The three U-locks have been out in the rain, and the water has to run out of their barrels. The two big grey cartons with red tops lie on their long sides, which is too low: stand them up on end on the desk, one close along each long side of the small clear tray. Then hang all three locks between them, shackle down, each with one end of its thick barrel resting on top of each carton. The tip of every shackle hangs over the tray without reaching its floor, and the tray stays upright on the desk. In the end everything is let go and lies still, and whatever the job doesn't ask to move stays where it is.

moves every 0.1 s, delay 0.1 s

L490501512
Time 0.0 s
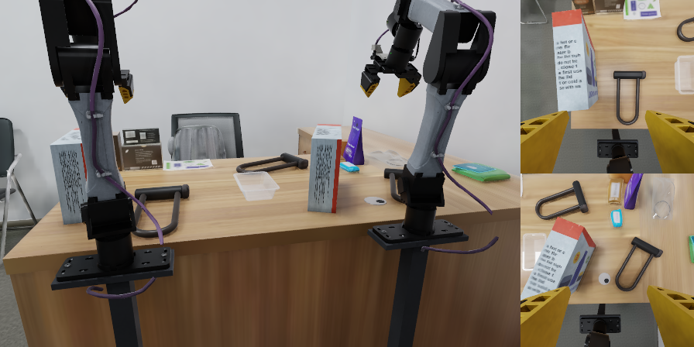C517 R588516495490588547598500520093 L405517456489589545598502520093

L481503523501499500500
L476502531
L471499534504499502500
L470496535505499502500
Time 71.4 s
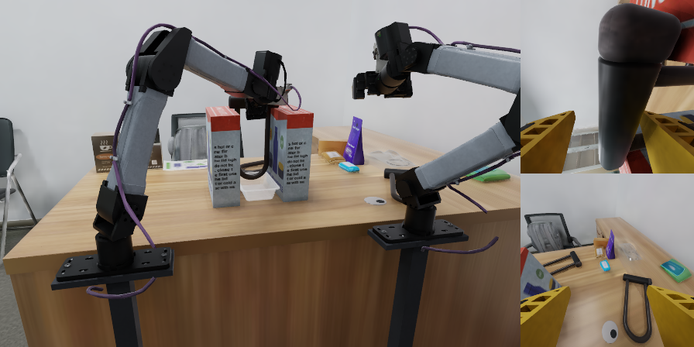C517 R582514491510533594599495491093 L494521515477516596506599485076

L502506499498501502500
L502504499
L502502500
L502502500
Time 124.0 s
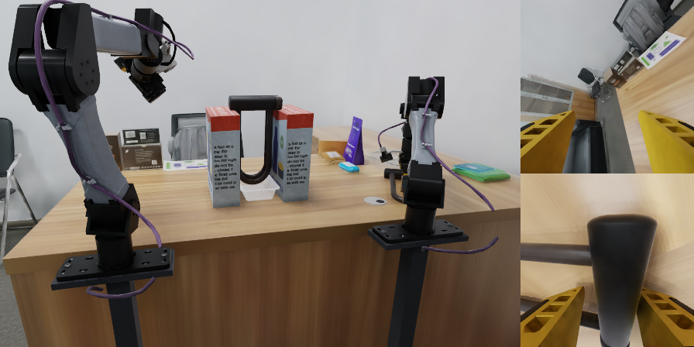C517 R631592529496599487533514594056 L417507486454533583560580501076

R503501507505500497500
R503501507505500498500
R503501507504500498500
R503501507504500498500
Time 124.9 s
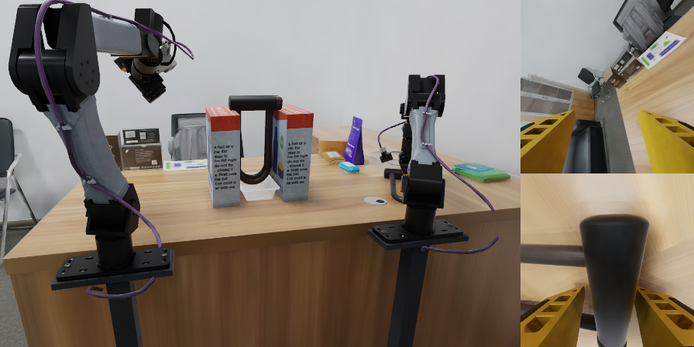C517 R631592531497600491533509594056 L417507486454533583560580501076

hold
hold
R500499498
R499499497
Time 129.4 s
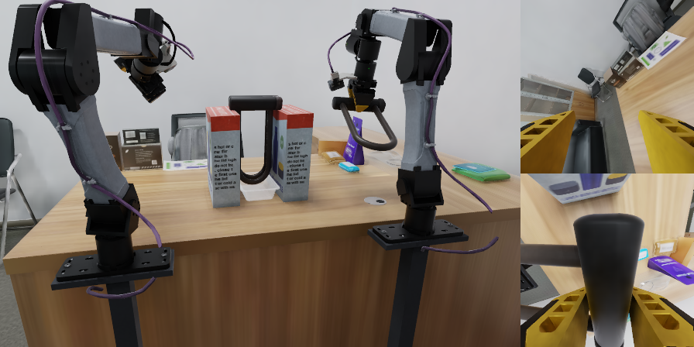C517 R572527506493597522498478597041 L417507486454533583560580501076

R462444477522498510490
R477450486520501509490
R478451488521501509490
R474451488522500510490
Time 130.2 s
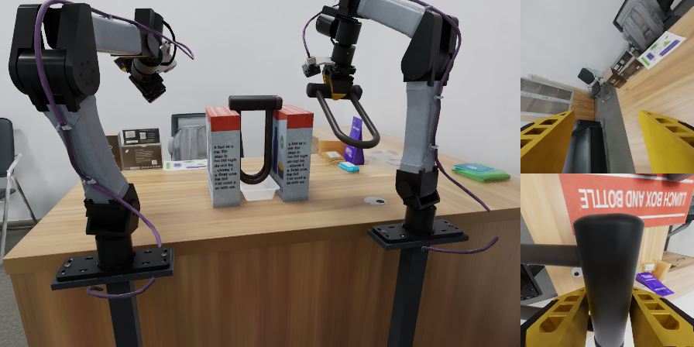C517 R550516490487594531485467593041 L417507486454533583560580501076

R464452487526499514490
R469455492523499516490
R468457494524500519490
R466458496525500520490
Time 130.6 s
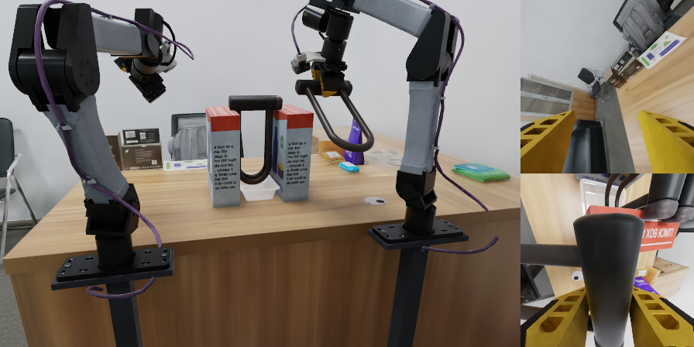C517 R541514482486592536478461590041 L417507486454533583560580501076

R459458493527499520490
R462459497524499521490
R461460498524500524490
R461461499525501525490
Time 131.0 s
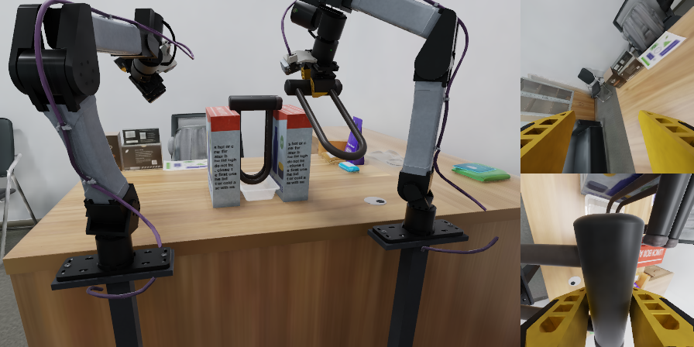C517 R533514476482589542471455584041 L417507486454533583560580501076

R457459495528500526490
R461456498524500527490
R458455499525501530490
R457455501526501532490
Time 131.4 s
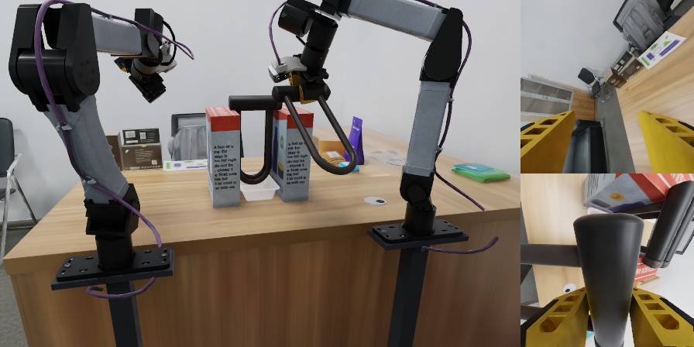C517 R524517469478585548464447577041 L417507486454533583560580501076

R454456499528501532490
R460453501523501532490
R461449507523502535490
R464446513523504536490
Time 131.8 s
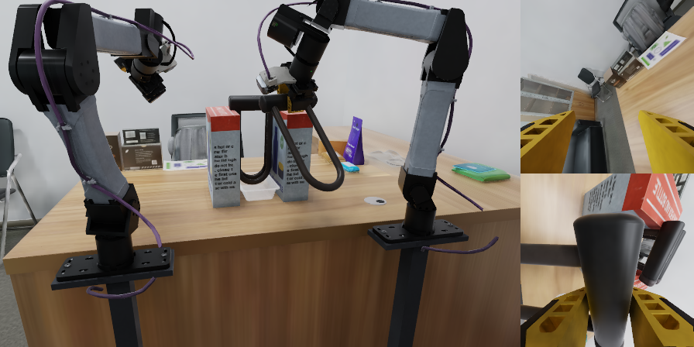C517 R515522464471579555459438568041 L417507486454533583560580501076

R466446514524504535490
R470442512521503534490
R472439514521503535490
R476436517520503535490
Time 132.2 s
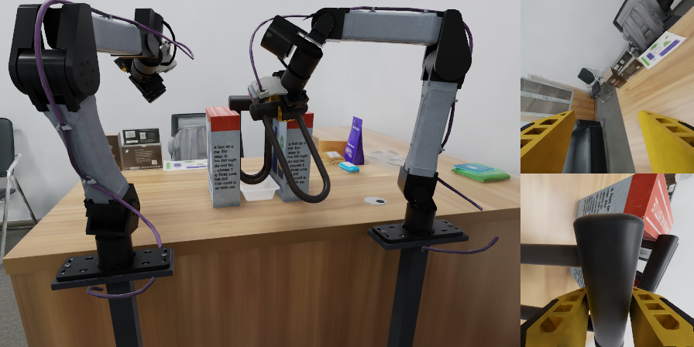C517 R509526463466573560460431561041 L417507486454533583560580501076

R478436519520504534490
R482432517518504533490
R484428516517505533490
R487427515515506533490
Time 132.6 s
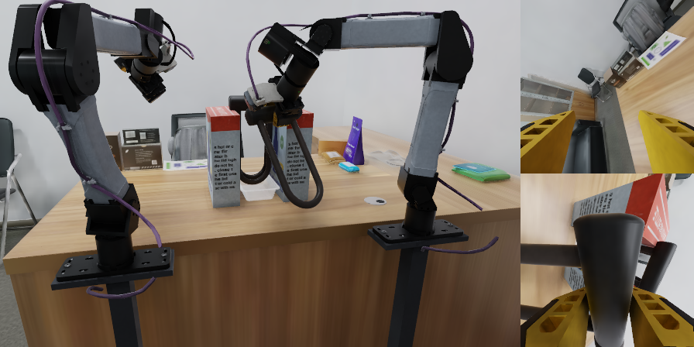C517 R507528464464570562460428557041 L417507486454533583560580501076

R488428514515506533490
R489429514514506532490
R490429514514506532490
R488433515514506532490
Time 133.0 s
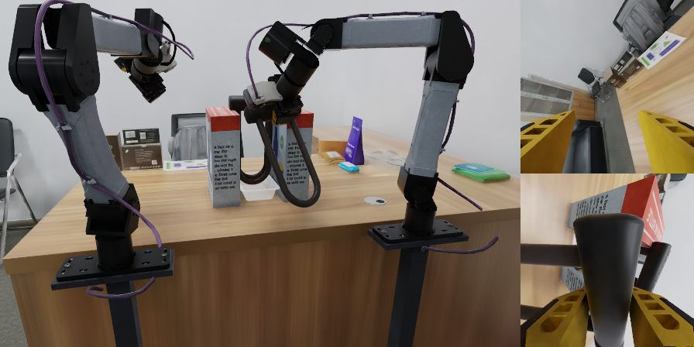C517 R507526465461567564462425555041 L417507486454533583560580501076

R485441517514505530490
R481455517513504527490
R478466517511503523490
R478469514509502521490
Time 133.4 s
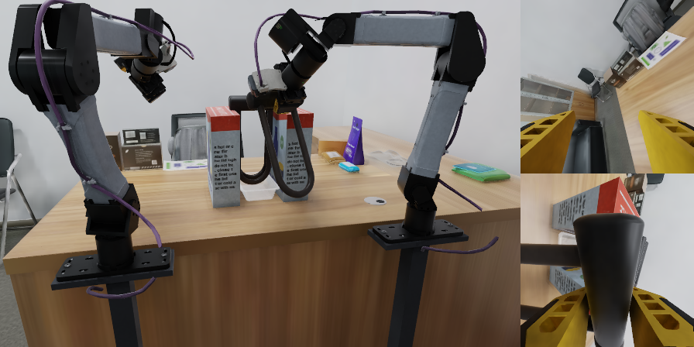C517 R507521467457559569468419549041 L417507486454533583560580501076

R480463513508503522490
R480460513507504524490
R480460512507504524490
R481461512506504524490
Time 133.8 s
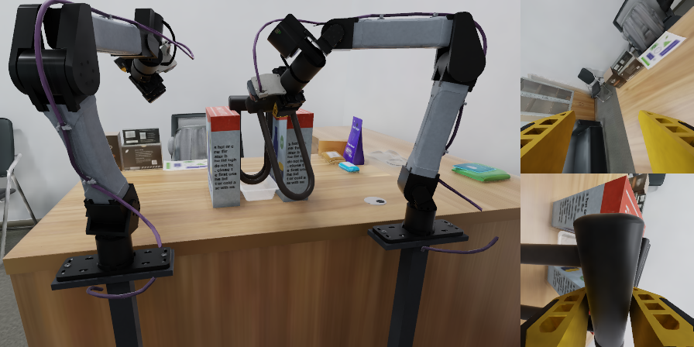C517 R507521467457558569467419548041 L417507486454533583560580501076

R481461512506504523490
R482463511506504522490
R483465508506503521490
R483468506505501520490
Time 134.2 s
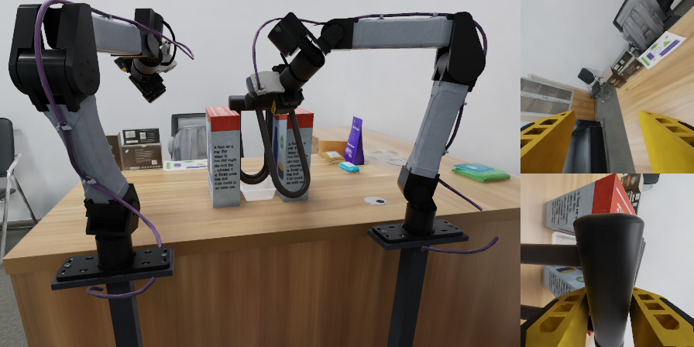C517 R506519469456554572472416546041 L417507486454533583560580501076

R484471504503500518490
R485475503503500515490
R486479502502500513490
R487482501502499511490
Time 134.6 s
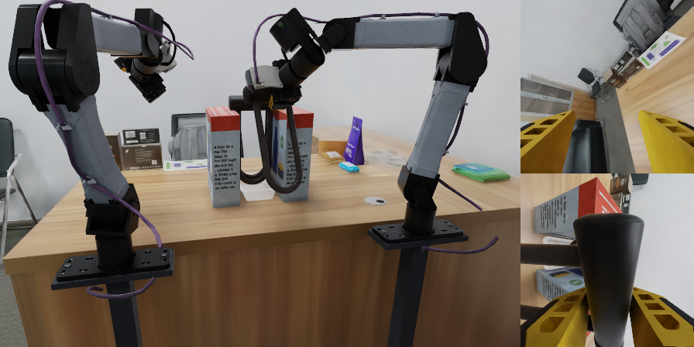C517 R505516470453550573478414545041 L417507486454533583560580501076

R489485500501499510490
R490487500501499508490
R493490499501499506490
R495493499500499504490
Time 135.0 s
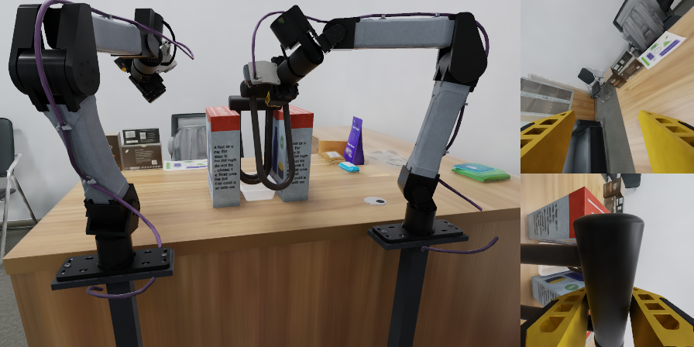C517 R503513471450546574484412544041 L417507486454533583560580501076

R496496499
R498497499
R498498499
R498498499
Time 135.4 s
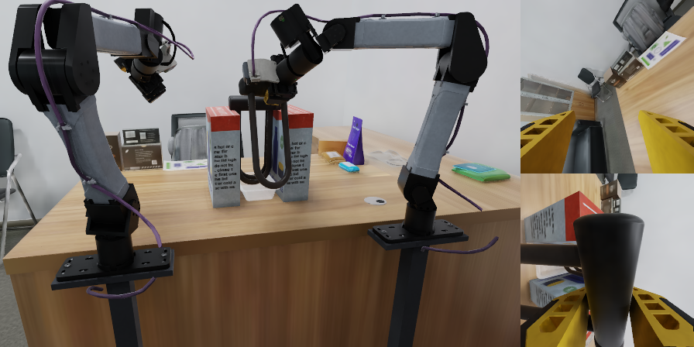C517 R502512471450545574485411544041 L417507486454533583560580501076

R498498499
R498498499
R498498499
R498498499
R498498499
R498498499
R499498499
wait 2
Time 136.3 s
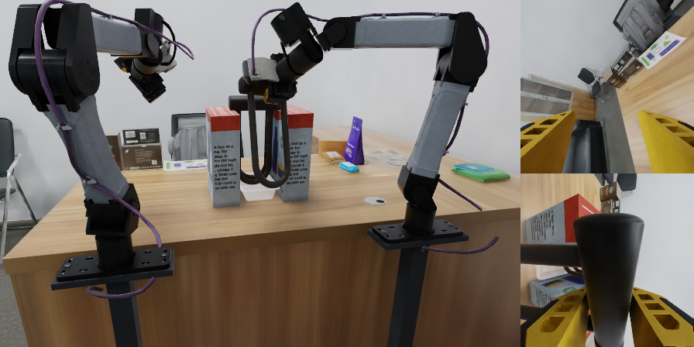C517 R502512470449544573486411544041 L417507486454533583560580501076

hold
R500502500
R498497510506502501490
R496492520513505503490
R495496526516507503490
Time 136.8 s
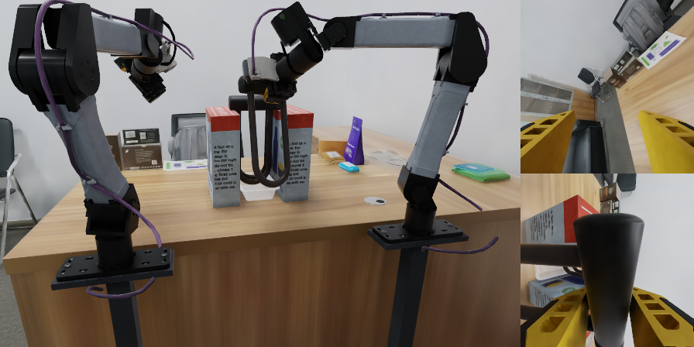C517 R501511471448543574486410542041 L417507486454533583560580501076

R497504530516511502490
R500514530515513499490
R500520528513514498490
R498522527512514497490
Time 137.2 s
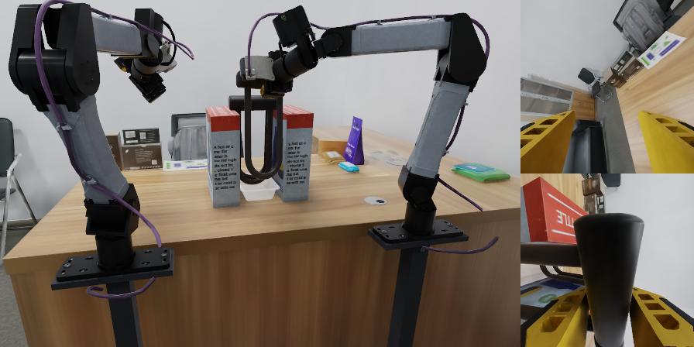C517 R500508477451530582493405530041 L417507486454533583560580501076

R497523526511515497490
R498522524511515498490
R500521523511515499490
R502520522510515499490
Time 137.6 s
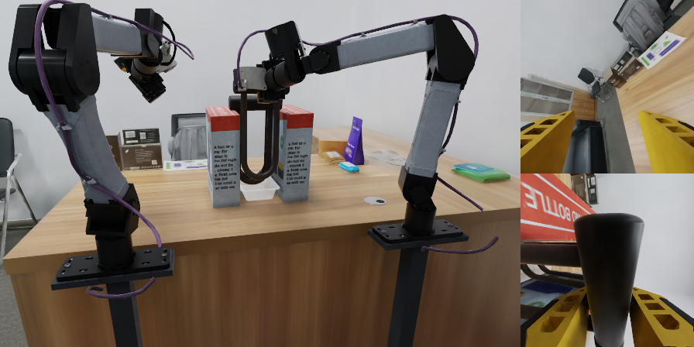C517 R498511484460521589495402521041 L417507486454533583560580501076

R503520522510516499490
R502520521509515500490
R501522519508514500490
R501525514505510499490
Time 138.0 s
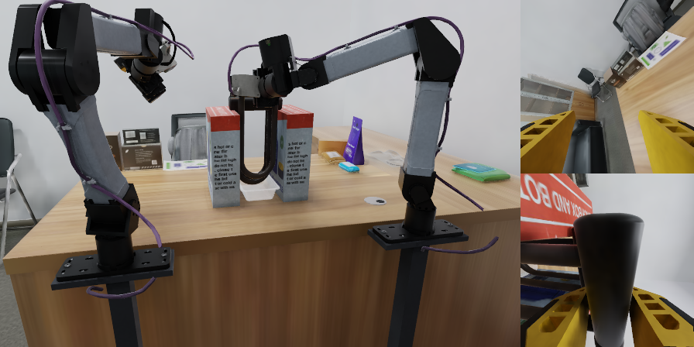C517 R498513489472512595498401512041 L417507486454533583560580501076

R501527509502506498490
R502528504500503498490
R501529502499502497490
R500532502499501496490
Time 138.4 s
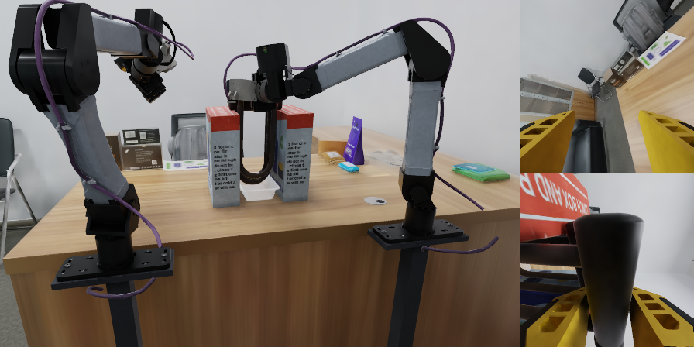C517 R498514492477508597500400508041 L417507486454533583560580501076

R499534502498500496490
R498536501498499495490
R498534501497499495490
R498531501497499495490
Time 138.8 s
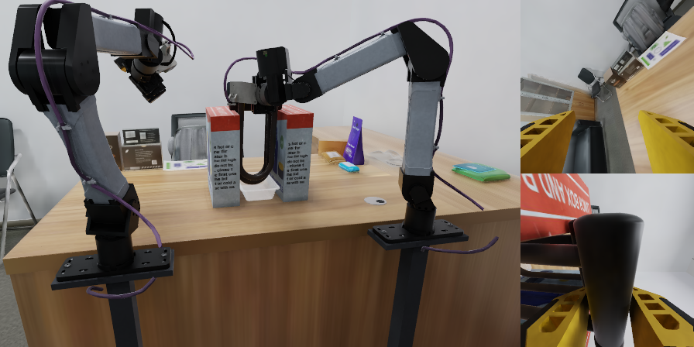C517 R498516492478508597501400508041 L417507486454533583560580501076

R498529501498499495490
R498528501498499495490
R498528501498499495490
R498528501498499495490
R498526501498499495490
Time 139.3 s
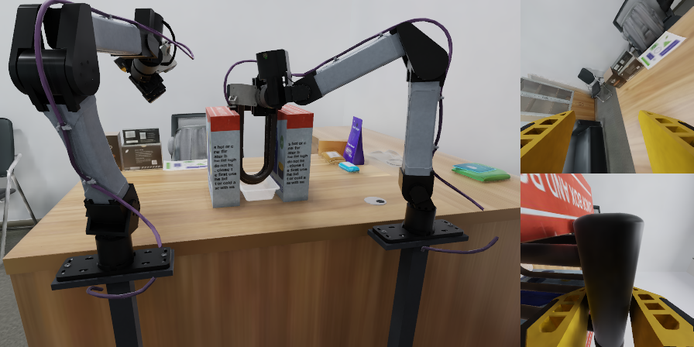C517 R498518492478508597501400508041 L417507486454533583560580501076

R499518501498499496490
R500507501
R500502500
R500502500
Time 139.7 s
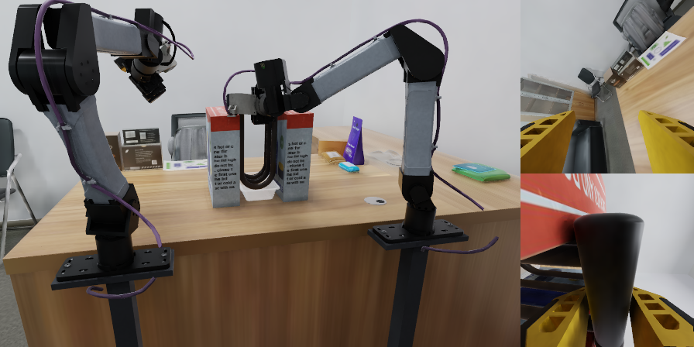C517 R498523492478510597498400509041 L417507486454533583560580501076

R500502500
R500502500
R500502500
R500502500
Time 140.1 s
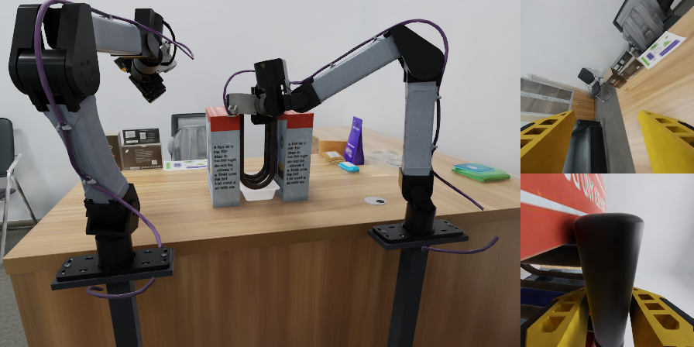C517 R498523492478510597498400510041 L417507486454533583560580501076

hold
R501502500
R501502500
R501502499
R501502499499500498536
R501502499500500498536
R501502499500500498532
R500511500498500494500
R499516500498500491500
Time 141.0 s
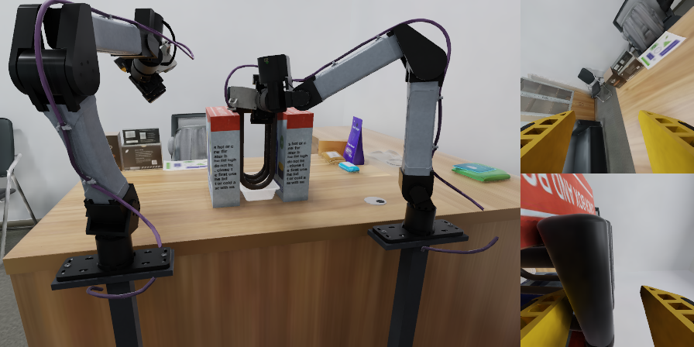C517 R498519492477507597505400508076 L417507486454533583560580501076

R499516500498500491500
R499516500498500492500
R499516500498500492500
R499514500498500493500
R499512500498500494500
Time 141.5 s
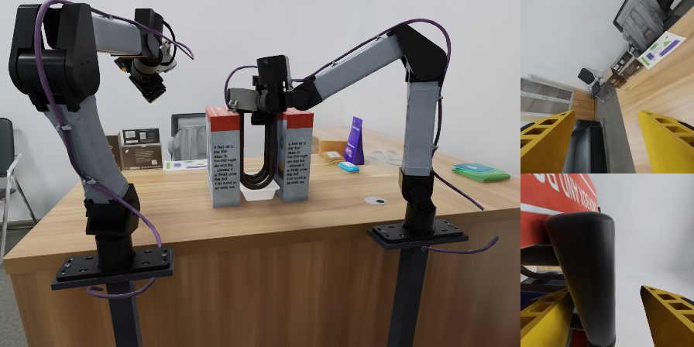C517 R498521492478508597501400509076 L417507486454533583560580501076

R499510500499500496500
R498507500
R498505500
R499504500
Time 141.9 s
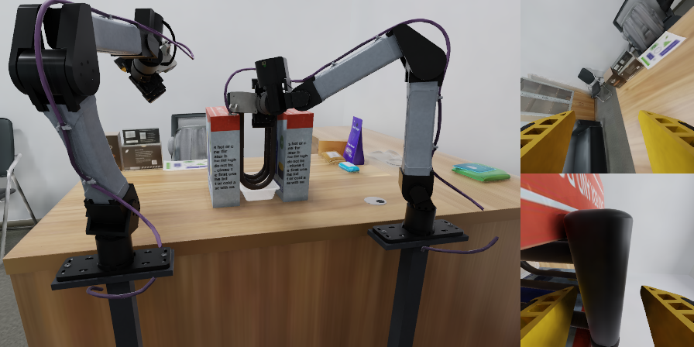C517 R498522492478510597498401510076 L417507486454533583560580501076

hold
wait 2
R502500493
R503499486
R506499480
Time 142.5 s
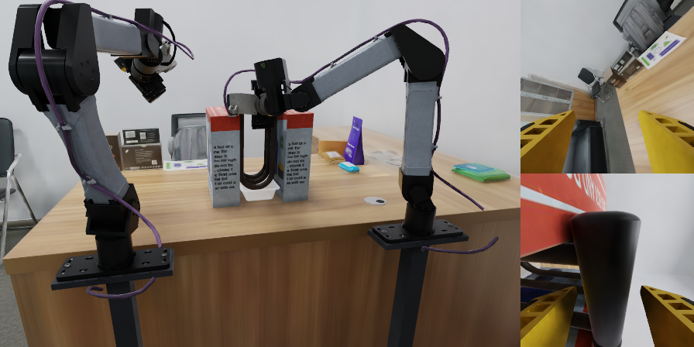C517 R498523492478510597497401510076 L417507486454533583560580501076

R507498474
R513490467499500500500
R519480463
R525458467
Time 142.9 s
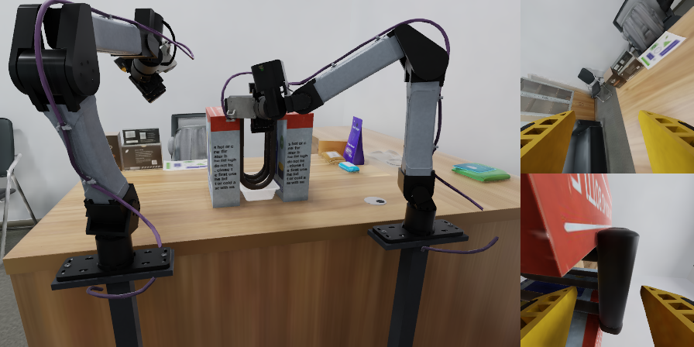C517 R497524484476511597494401510076 L417507486454533583560580501076

R529443475500502502500
R528431495500503502500
R527424509500503502500
R526427521
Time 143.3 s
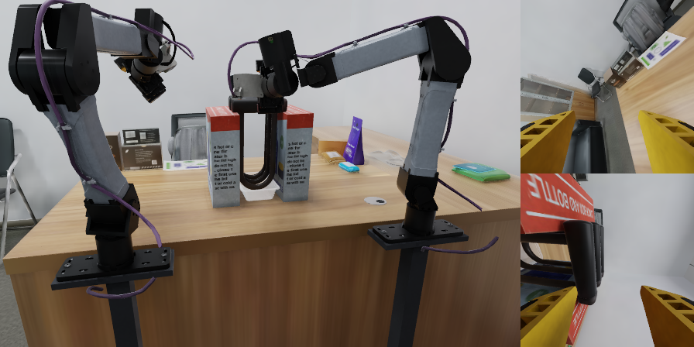C517 R502507477476510596497401510076 L417507486454533583560580501076

R525433529
R518458520499500496500
R509479507499497496500
R502499498499496494500
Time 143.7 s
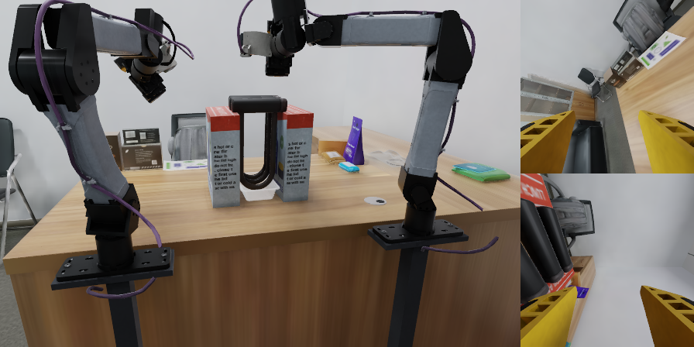C517 R508487486482508598502400509076 L417507486454533583560580501076

R500501497499496495500
R501499497499496497500
R501498497499497499500
R502497498
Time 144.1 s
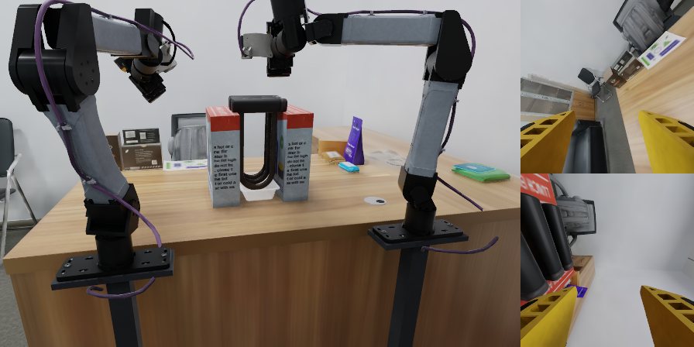C517 R508488486480510597497401510076 L417507486454533583560580501076

R503495498
R503494498
R504493499
R503494499
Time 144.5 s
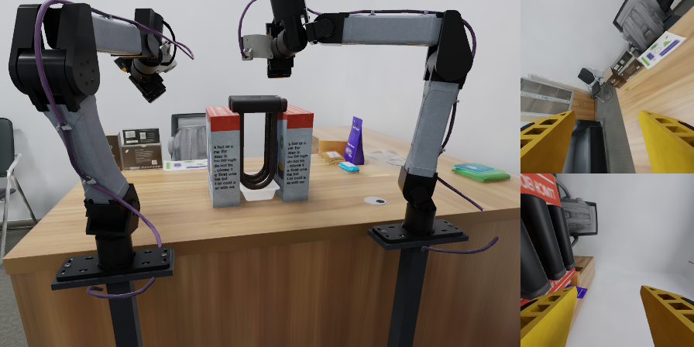C517 R508489485479511597495401511076 L417507486454533583560580501076

R502496499
R500497500
hold
hold
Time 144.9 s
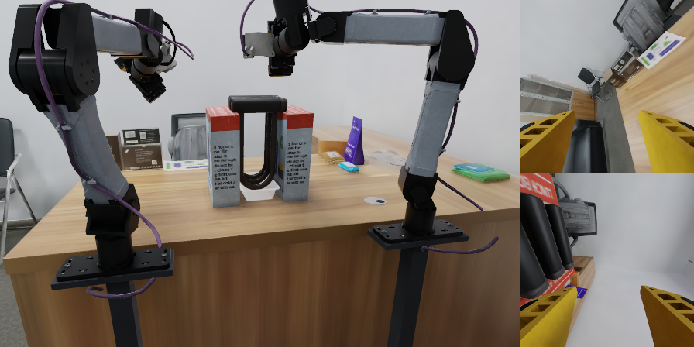C517 R509488485478511597496401510076 L417507486454533583560580501076

hold
hold
hold
hold
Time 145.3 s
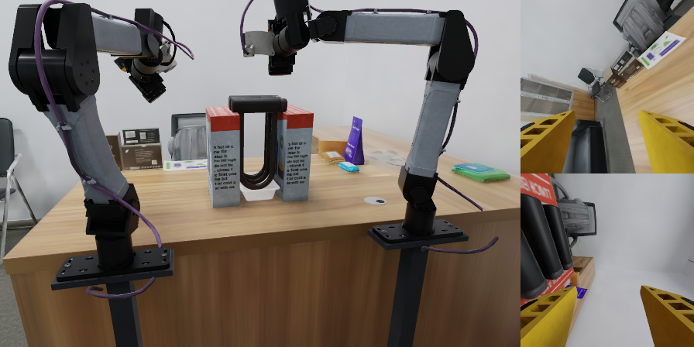C517 R509487485478511597497401510076 L417507486454533583560580501076

hold
hold
hold
hold
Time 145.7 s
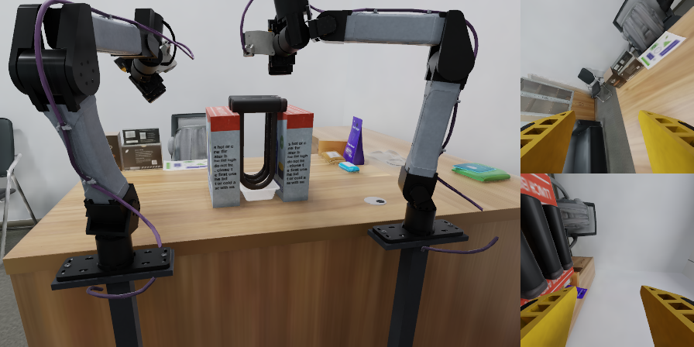C517 R509487485478511597497401510076 L417507486454533583560580501076

hold
hold
hold
hold
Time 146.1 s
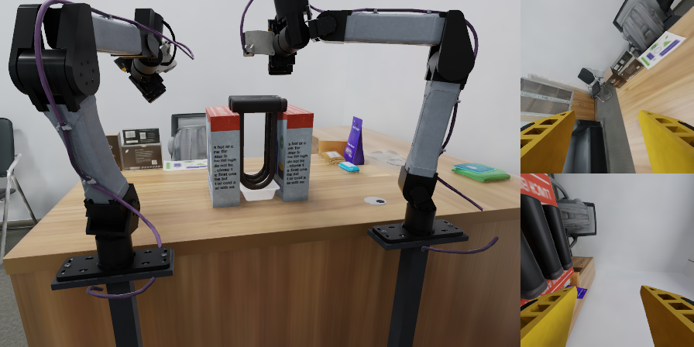C517 R509487485478511597497401510076 L417507486454533583560580501076

hold
hold
hold
hold
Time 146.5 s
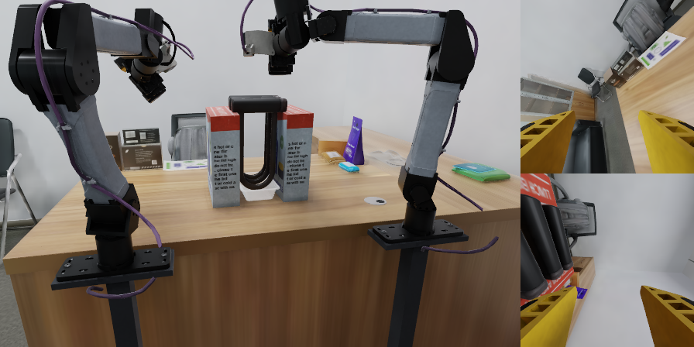C517 R509487485478511597498401510076 L417507486454533583560580501076

done
